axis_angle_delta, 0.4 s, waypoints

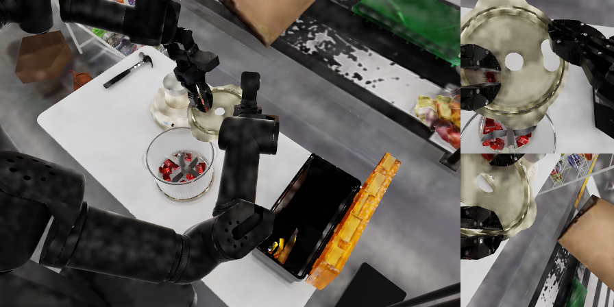R 618 -140 218, 61 46 -65, 59 -81 -2, 6. L 539 -27 212, 0 -36 -93, -100 2 0, 18. Camera 68 -534 1024, 40 34 -85, 65 -76 0

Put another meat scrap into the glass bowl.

right position: 0.0 0.0 0.0; rotation: 0.86 -0.40 -0.31 0.1; gripper: 0.0
left position: 0.0 0.0 1.5; rotation: 0.34 0.57 0.75 0.1; gripper: 0.0
